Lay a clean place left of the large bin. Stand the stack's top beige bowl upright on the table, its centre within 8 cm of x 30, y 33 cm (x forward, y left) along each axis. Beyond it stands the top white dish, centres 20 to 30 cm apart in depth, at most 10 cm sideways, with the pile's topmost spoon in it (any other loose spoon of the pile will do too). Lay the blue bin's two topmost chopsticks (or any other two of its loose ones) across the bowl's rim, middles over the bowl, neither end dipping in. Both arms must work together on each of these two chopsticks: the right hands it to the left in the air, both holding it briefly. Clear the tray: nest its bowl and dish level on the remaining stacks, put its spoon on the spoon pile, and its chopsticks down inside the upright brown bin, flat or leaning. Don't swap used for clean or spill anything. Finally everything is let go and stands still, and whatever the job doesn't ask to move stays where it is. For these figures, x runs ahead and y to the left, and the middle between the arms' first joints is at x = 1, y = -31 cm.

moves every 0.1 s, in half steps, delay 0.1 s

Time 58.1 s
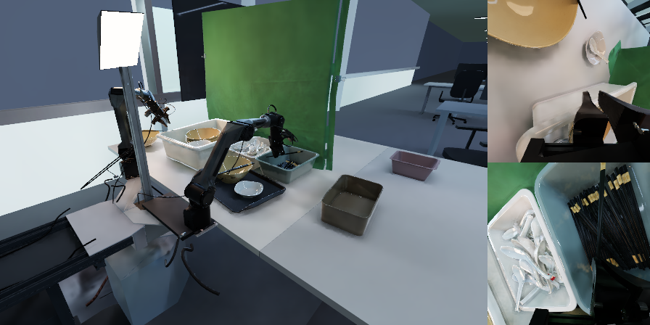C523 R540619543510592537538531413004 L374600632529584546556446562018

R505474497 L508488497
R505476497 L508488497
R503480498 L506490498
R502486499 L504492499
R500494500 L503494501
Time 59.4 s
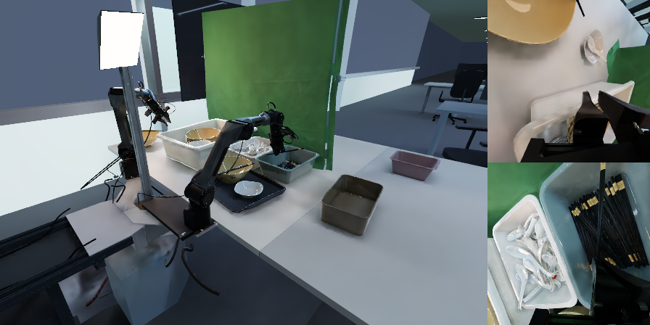C523 R541615543512592538538531413004 L375599631530583547556445562018

R468496507502488499496 L556486469502520499505
R462496508501484497496 L569486463502524499500
R456494510502482496496 L576486459503526498500
R450494512503480498496 L579490456503528498500
R446492512503480498496 L579492456503528498500
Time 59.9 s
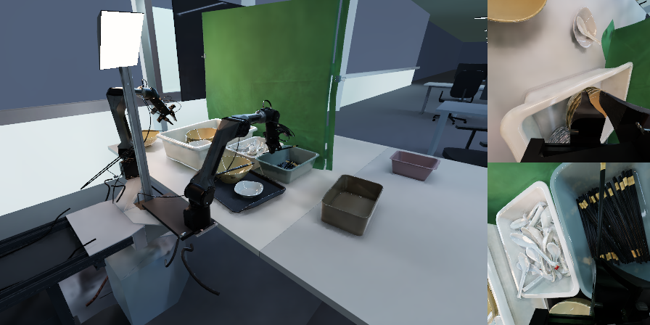C523 R534613543511592538547529417004 L388594625538581544564443551023

R445492511503480498496 L581496455502528499500
R445492511503478498496 L581498455501528497500
R445492511503478498496 L581496455501528497500
R446492512503478498496 L579494456502526496500
R445492511503480498496 L580490458502526496500
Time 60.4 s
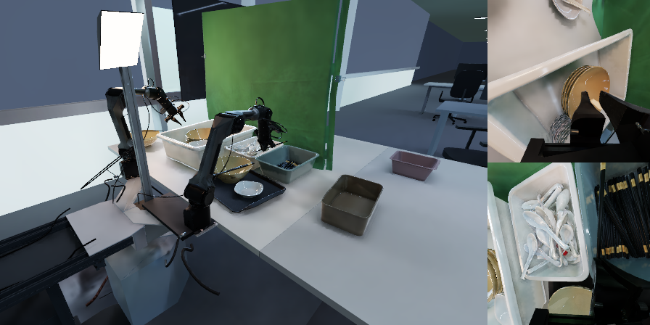C523 R523610545507591541559529425004 L404593617546581537573442536023

R443492512505480497496 L581488460504526495500
R443492512505480497496 L583486461504526495500
R443490512505478497496 L583490461502526496500
R445490511503478498496 L582494464502526496500
R445492511503478498496 L582498464502526496500
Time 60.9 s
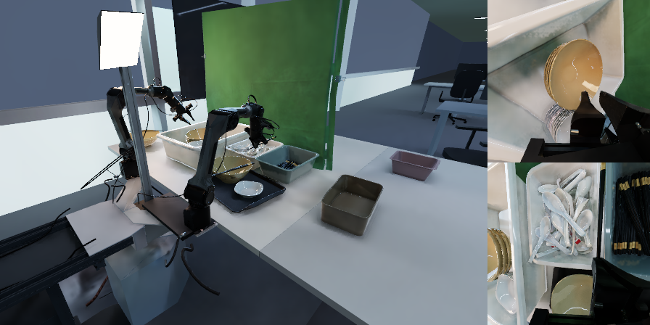C523 R512607547504590543570529435004 L420589608554578530577439520023

R445492511503480498496 L584498463502526496500
R443494509503480498496 L584498463502526496500
R443492509503480498496 L585496465502526496505
R445492511503478498496 L585496465502526496505
R445492511504478499496 L585496465502526496500
